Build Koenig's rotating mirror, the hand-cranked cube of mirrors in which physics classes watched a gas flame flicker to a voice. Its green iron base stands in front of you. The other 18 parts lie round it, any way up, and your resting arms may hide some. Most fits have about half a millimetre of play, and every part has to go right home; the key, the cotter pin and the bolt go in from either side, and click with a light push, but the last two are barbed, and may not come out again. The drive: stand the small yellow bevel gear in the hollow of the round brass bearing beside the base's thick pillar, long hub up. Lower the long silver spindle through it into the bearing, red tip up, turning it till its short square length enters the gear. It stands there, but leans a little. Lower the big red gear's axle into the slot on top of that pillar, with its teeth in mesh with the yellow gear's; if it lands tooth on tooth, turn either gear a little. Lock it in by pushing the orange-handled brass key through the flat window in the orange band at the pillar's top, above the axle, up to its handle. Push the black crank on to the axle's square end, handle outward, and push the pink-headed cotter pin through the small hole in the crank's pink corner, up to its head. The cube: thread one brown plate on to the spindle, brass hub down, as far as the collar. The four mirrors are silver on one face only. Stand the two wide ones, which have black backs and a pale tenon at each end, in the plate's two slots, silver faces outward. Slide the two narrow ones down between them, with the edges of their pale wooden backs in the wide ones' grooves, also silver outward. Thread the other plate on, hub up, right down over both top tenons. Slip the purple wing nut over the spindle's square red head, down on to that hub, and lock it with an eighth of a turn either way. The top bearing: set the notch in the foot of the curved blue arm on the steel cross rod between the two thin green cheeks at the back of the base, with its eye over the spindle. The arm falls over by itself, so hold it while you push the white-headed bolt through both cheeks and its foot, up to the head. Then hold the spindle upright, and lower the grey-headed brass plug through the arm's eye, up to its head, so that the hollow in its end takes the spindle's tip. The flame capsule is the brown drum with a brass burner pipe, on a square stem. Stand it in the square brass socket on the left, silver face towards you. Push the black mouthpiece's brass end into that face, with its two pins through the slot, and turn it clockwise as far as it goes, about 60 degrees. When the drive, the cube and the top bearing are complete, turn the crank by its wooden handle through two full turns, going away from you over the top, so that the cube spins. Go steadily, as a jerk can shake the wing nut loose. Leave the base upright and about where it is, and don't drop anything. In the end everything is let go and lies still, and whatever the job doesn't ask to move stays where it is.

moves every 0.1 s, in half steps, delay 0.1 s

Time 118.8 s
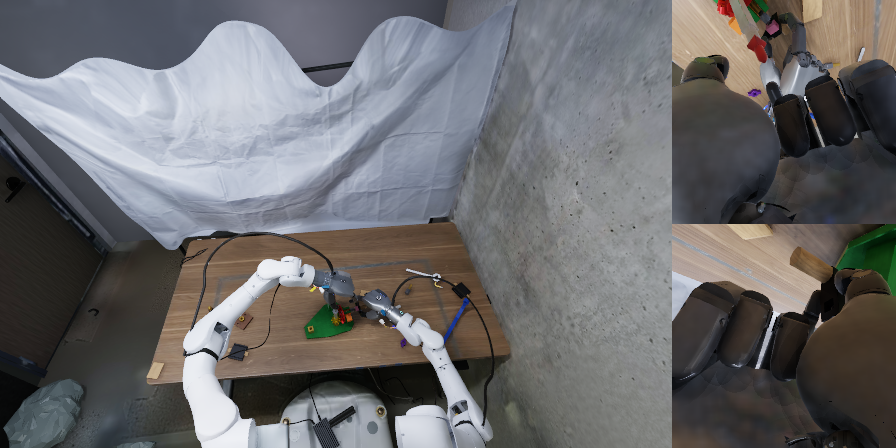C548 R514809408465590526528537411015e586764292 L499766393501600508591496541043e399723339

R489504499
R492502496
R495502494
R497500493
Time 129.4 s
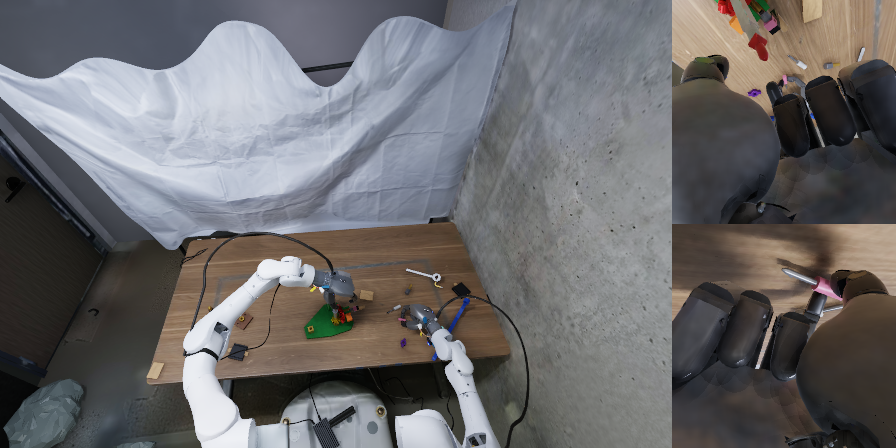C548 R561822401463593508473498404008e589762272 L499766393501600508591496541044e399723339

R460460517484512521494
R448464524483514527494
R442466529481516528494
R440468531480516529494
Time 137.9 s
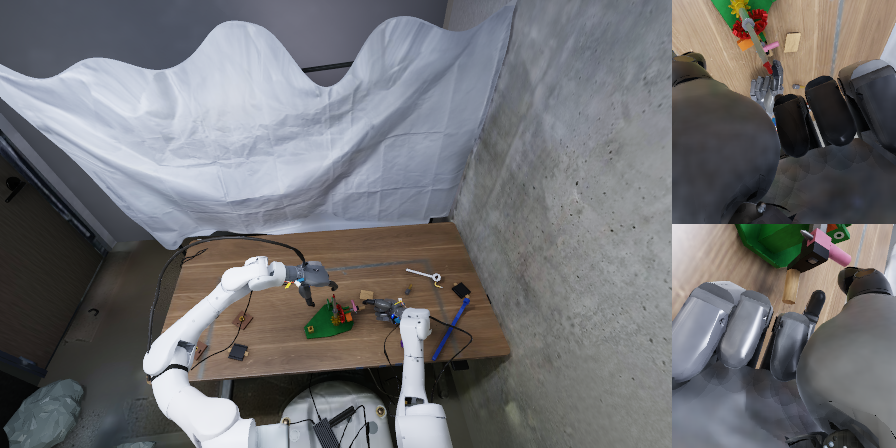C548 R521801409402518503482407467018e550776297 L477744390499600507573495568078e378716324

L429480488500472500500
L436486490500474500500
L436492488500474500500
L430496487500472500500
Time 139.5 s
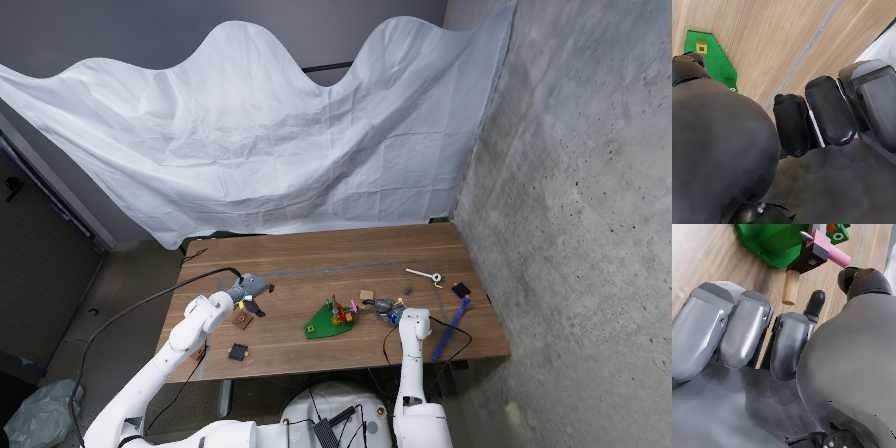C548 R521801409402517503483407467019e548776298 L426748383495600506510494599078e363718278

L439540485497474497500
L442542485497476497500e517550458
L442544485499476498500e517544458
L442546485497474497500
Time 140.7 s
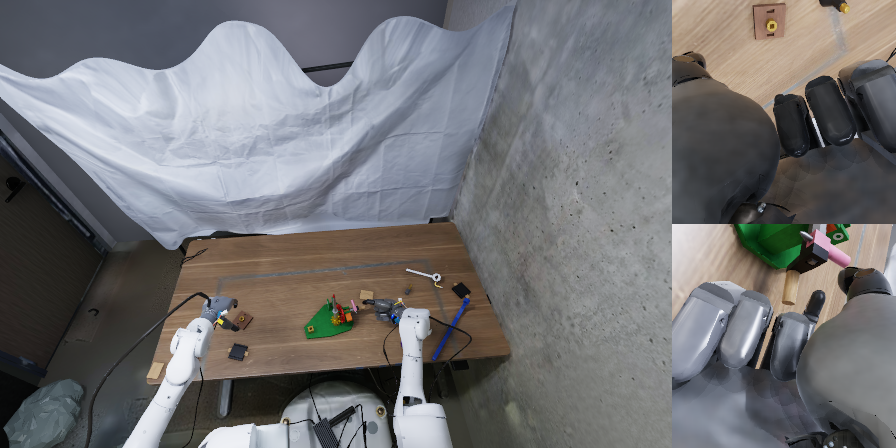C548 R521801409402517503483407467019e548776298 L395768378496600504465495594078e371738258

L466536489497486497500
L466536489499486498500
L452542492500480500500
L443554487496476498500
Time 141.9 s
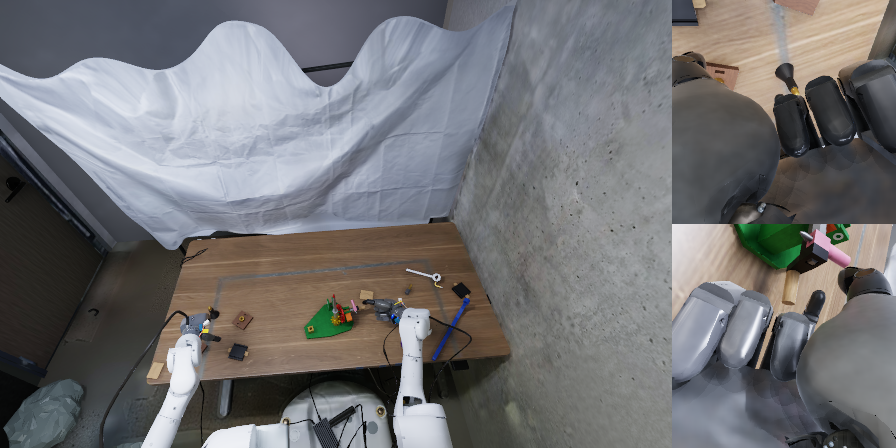C548 R521801409402517503483407467019e548776298 L369790374497600502433497574079e376744251

L467532494499486498500
L466532497499486498500
L452538495500480500500
L444548491499476498500
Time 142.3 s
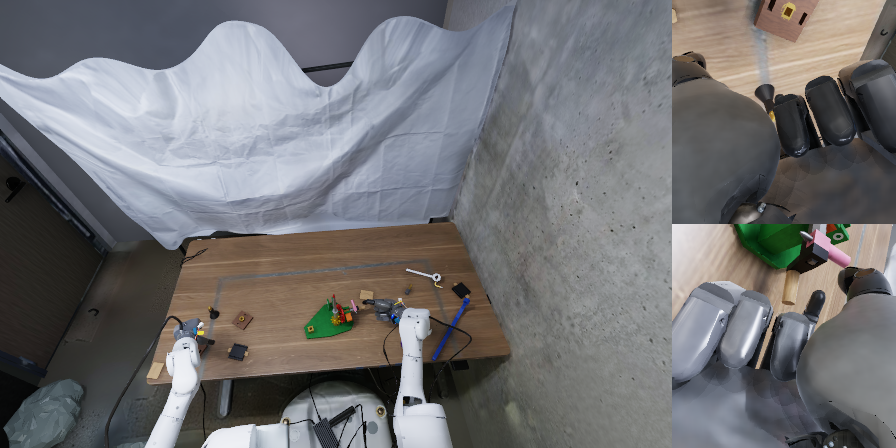C548 R521801409402517503483407467019e548776298 L360797373497600501424497565079e378747251

L467532494499486498500
L471526496500488500500
L468524498500486500500
L468530495499486498500
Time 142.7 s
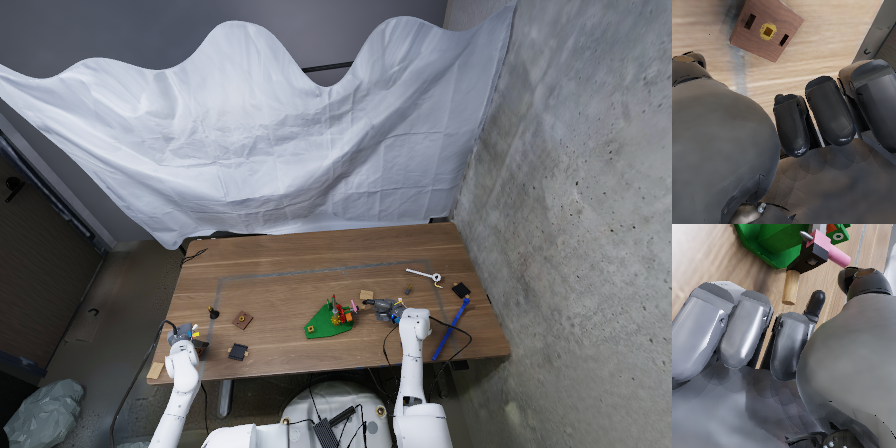C548 R521801409402517503483407467019e548776298 L352803372497600500417498556079e379749253

L472522497500488500500
L477518498500490500500
L486514499500494500500
L489512499500496500500
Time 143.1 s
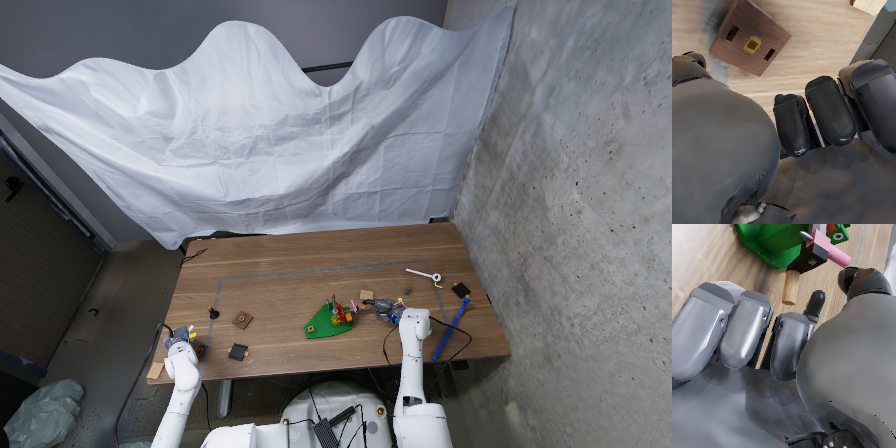C548 R521801409402517503483407467019e548776298 L347807371498600500413498550079e380751255

L487510497500496500500
L486510499500494500500
L486510499
L489512499500494500500
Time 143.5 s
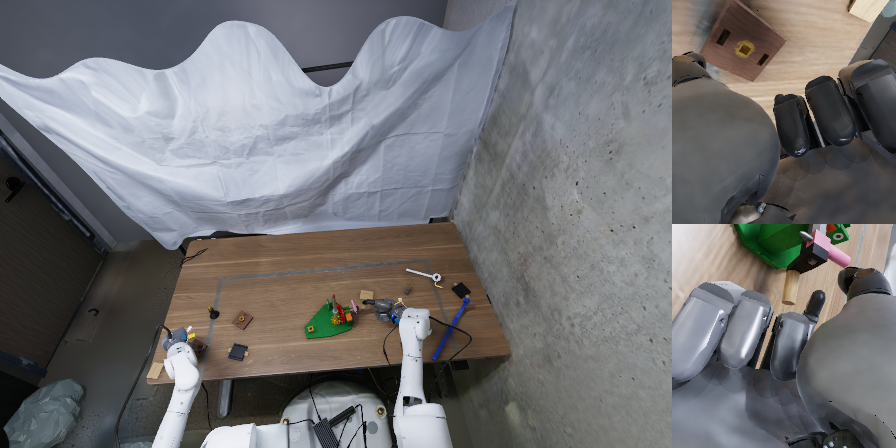C548 R521801409402517503483407467019e548776298 L345809370498600500412498547079e381752255

L494508499
L498504501
hold
hold
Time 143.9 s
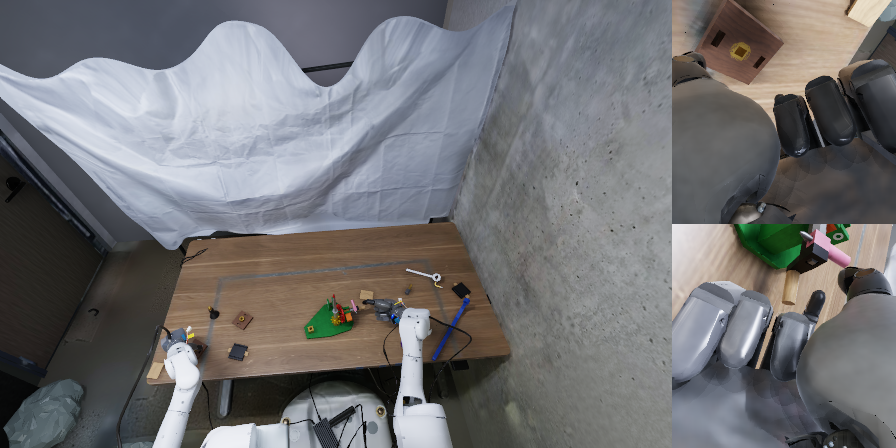C548 R521801409402517503483407467019e548776298 L344810370498600500411498545079e381752256

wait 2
L498506494
L497514487
L494526474499500498500
L493532469
L493526472
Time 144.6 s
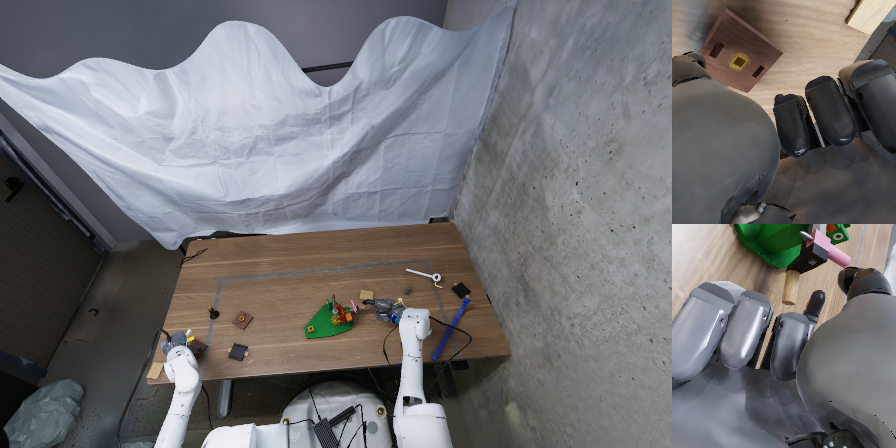C548 R521801409402517503483407467019e548776298 L343813368498600500411498545079e382753254

L495524481499500498500
L496522485
L497522487
L500516490
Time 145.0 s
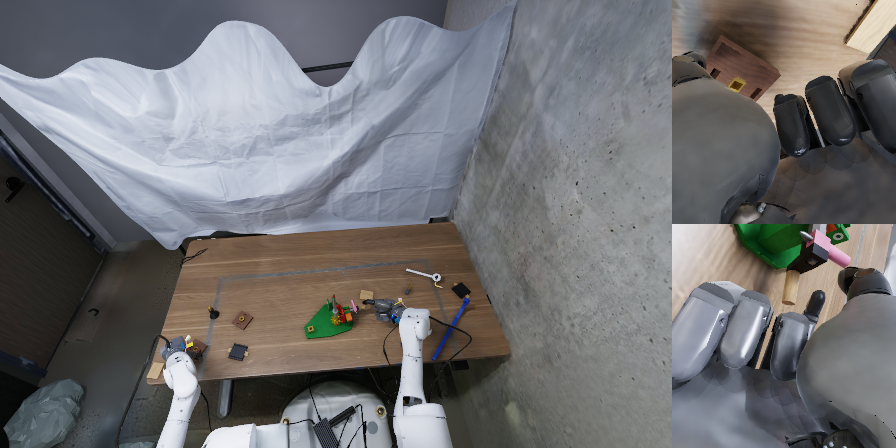C548 R521801409402517503483407467019e548776298 L342818365499600500411499545079e383753251

L501516494499500498493
L502518496499500498493
L503518497
L503512500
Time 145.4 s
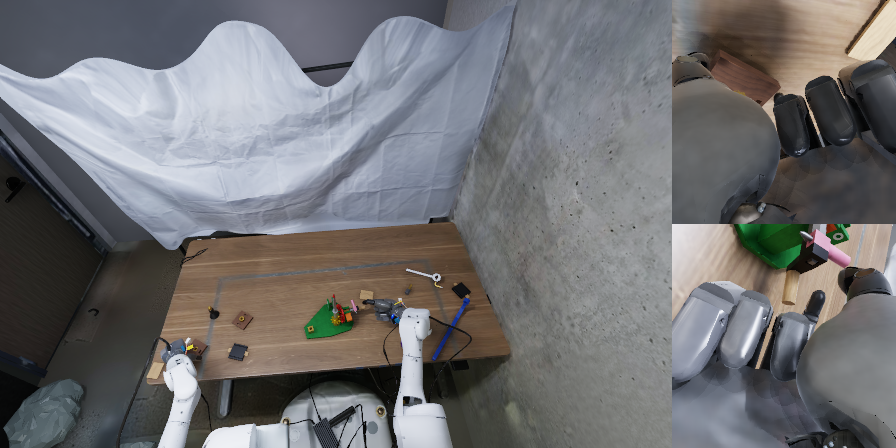C548 R521801409402517503483407467019e548776298 L342821364499600499411500545074e384754251

L501508502
L501504502500502500460
L503502500502502499460
L503502500500500497460
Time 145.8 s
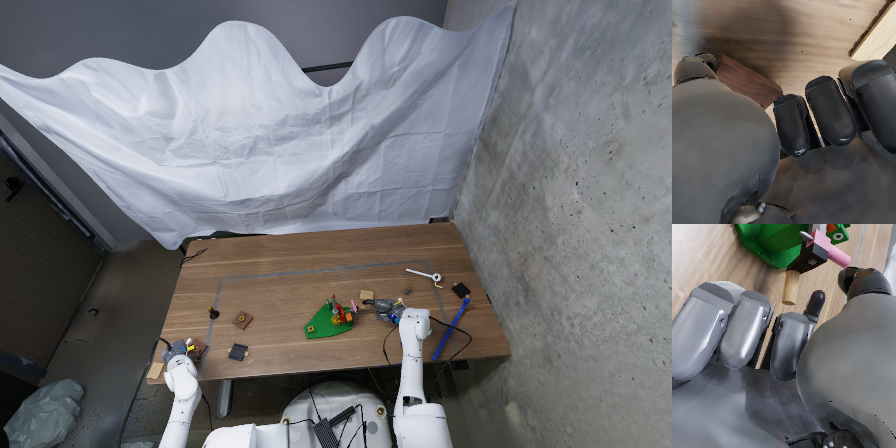C548 R521801409402517503483407467019e548776298 L342822364499600499411500545063e384754251

L499502498499500498460
L499502498500500500460
hold
hold
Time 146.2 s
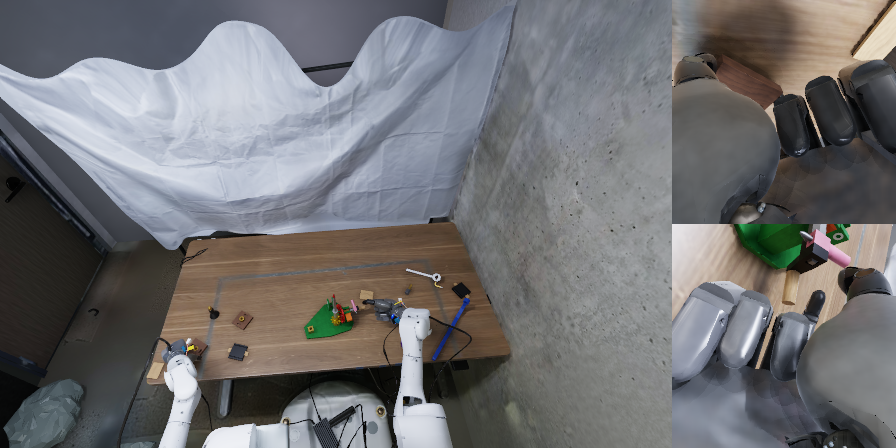C548 R521801409402517503483407467019e548776298 L342822364500600500411500545063e384754251

hold
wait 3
L502488499
L502476499
L498458501
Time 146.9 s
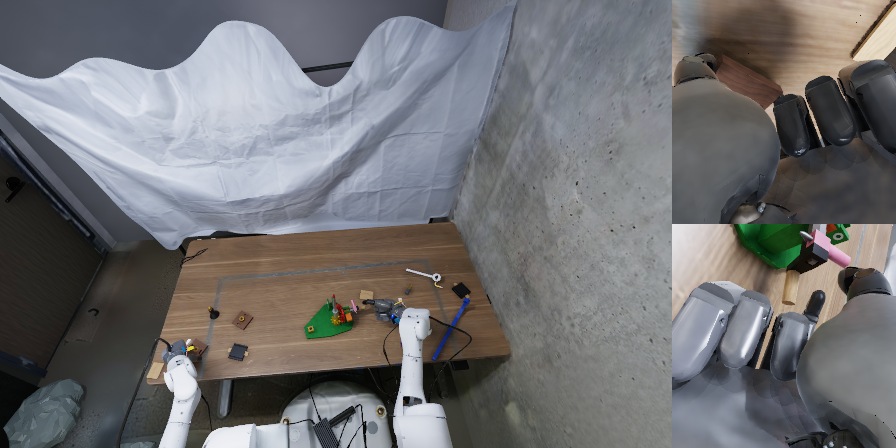C548 R521801409402517503483407467019e548776298 L343821364500600499411501545063e384754251

L495446504
L497462505
L497482505
L497494503
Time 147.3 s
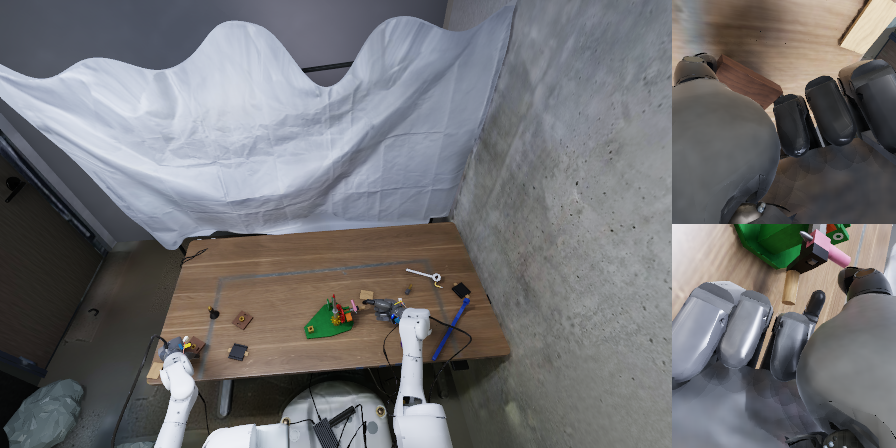C548 R521801409402517503483407467019e548776298 L343815364500600499411500545063e383752250

L497494503
L497494503
L498494504
L498494504
L498494504
L498496504
L498496504
L500496503
L500496503
L500496503
L497496503
L497496503
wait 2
Re505500503
R500498503502498499500e510498502
R499498506503496497500e515498503
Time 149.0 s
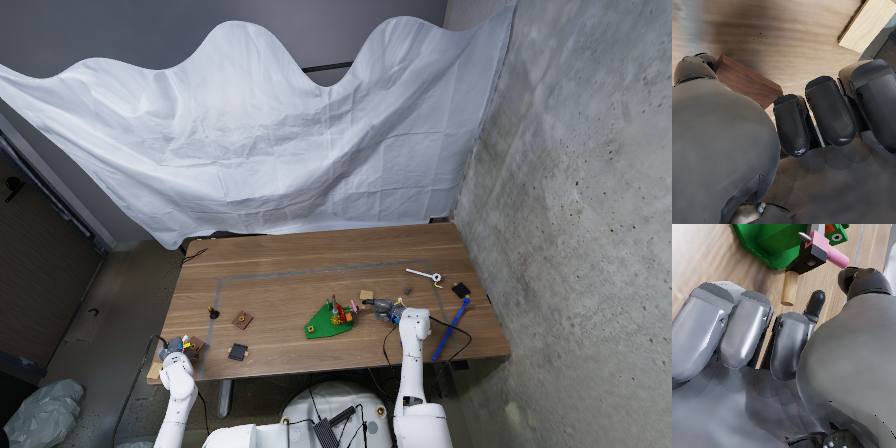C548 R520800409401517503483407466019e549776298 L342814364500600499411500545063e383752250

R496498508505494496500e523498502
R496496508506492495500e530496502
R496496508508492494500e536496499
R495494509511492494500e540494498
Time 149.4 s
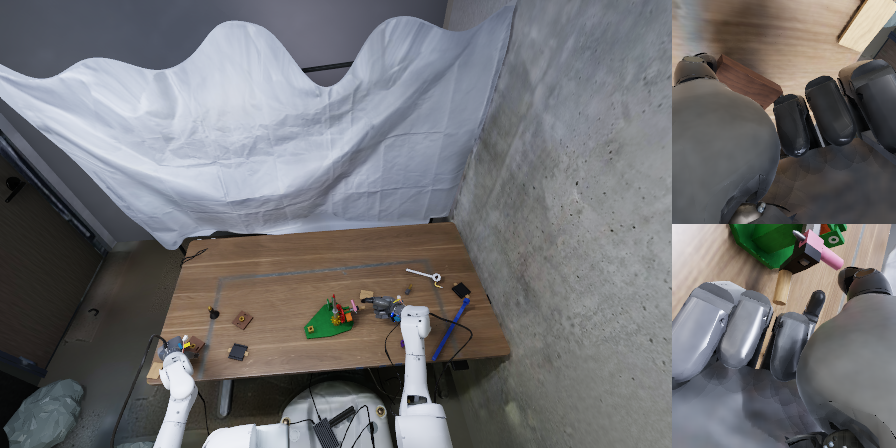C548 R519799411402518499483409462019e553775298 L342814364500600499411500545063e383752250

R491496508511492494500e544492497
R493500503509492495500e550490498
R491502502506492495500e553488498
R493502501506492495500e556484499
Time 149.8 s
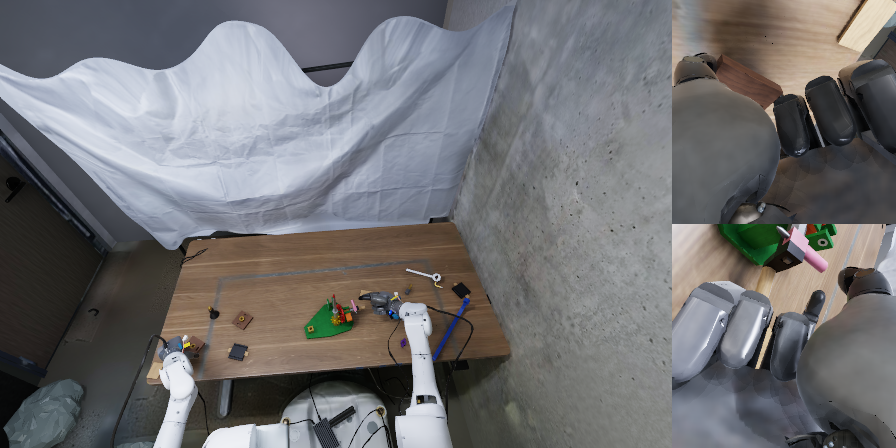C548 R516797413402520495484413454019e562773298 L342814364500600499411500545063e383752250

R492502499505494496500e556482499
R495502497503496497500e557480497
R497506493e557476497
R501508492500500500500e556474496
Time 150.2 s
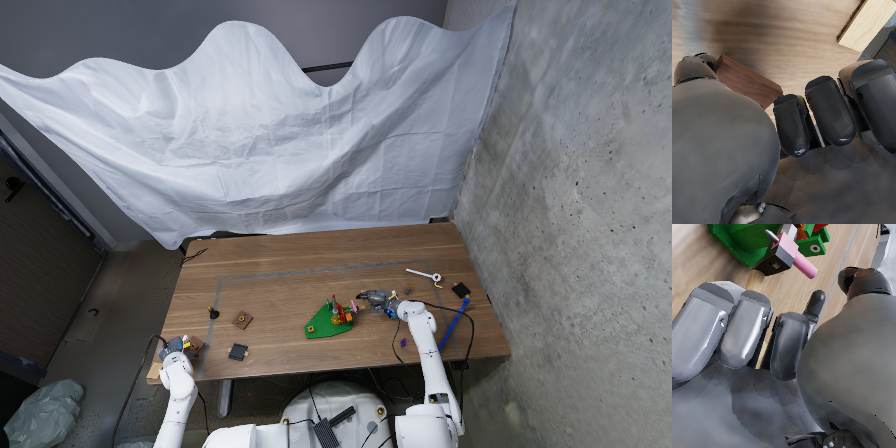C548 R514795413402520493486414451019e572770299 L342814364500600499411500545063e383752250

R504512492497500500500e554472497
R508516491494502499500e553470498
R512514490493506501500e550468498
R516514492492508499500e546468496
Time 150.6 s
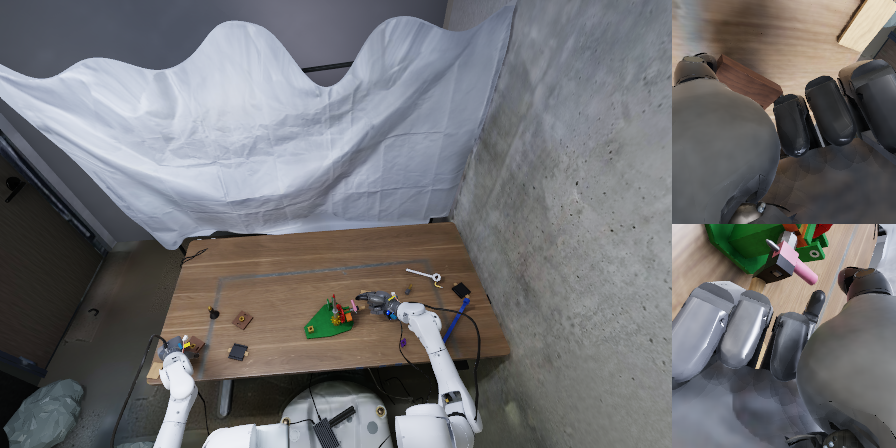C548 R513795412402518494487413452019e583764298 L342814364500600499411500545063e383752250

R520522489489508499500e542468497
R521520491489508499500e537470498
R524520491490508498500e534472498
R524520491490508498500e530474496
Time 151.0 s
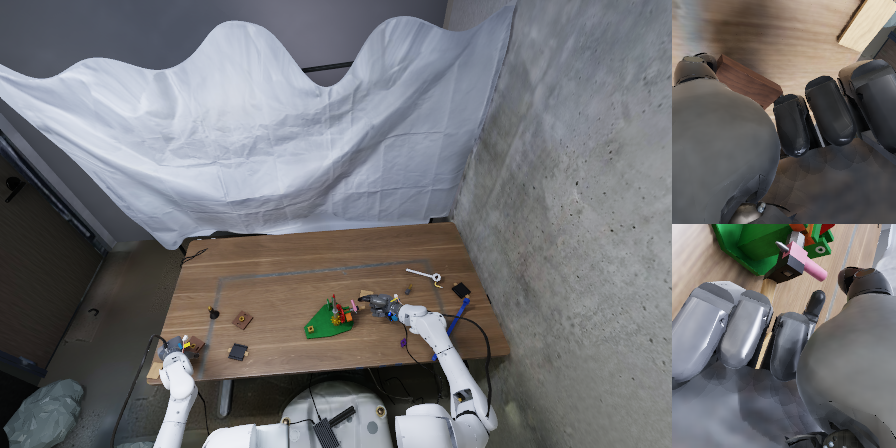C548 R516797411401516498486410459019e590758298 L342814364500600499411500545063e383752250

R522520490490508498500e526476497
R519520492490508498500e519482498
R515516493493506498500e514486499
R509512495e509492498
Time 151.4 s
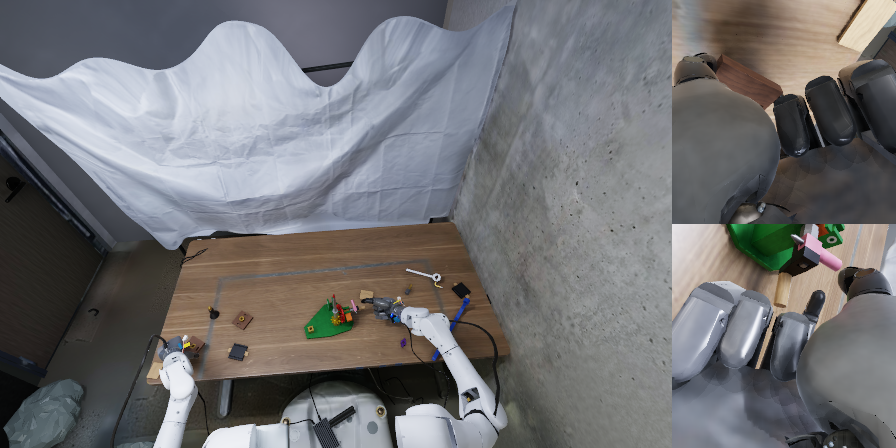C548 R520799410401517503483408465019e595754298 L342814364500600499411500545063e383752250

R507508497e504496499
R502506496
R502504496
R500504497
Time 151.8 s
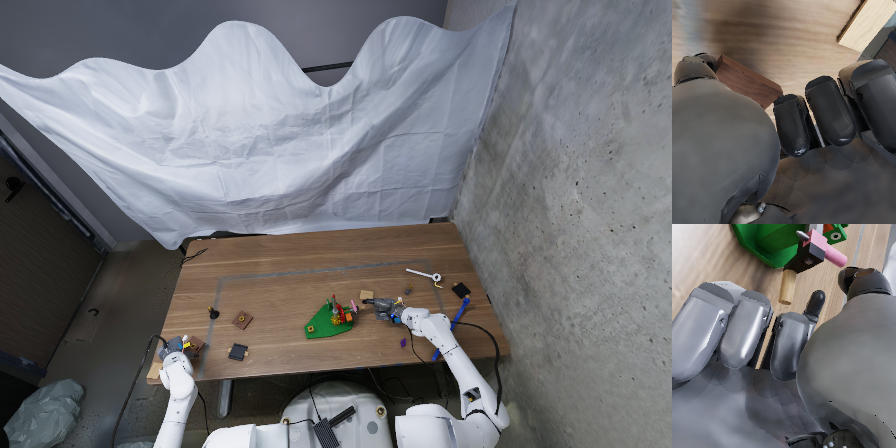C548 R520800410402517503483408466019e596753298 L342814364500600499411500545063e383752250

R500504497
R500504497
R500504497
R500504497
R502504499
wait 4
R499492493503502503525 L514494504500506500490
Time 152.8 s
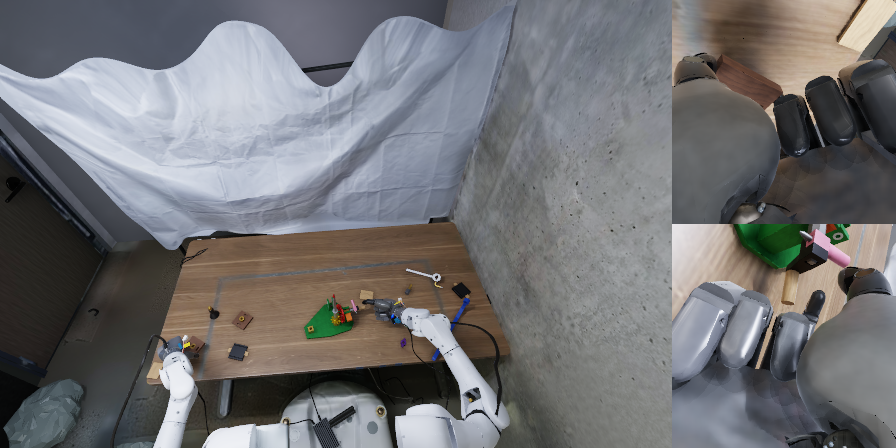C548 R521801409402517503482408466019e596754297 L342814364500600499411500545063e382752250

R496484485508504506525 L526488507500512500490
R491472474513508510513 L547478511500520500490
R489468465517510512500 L561474512500526500490
R489472465514510511500 L556476511498524501490
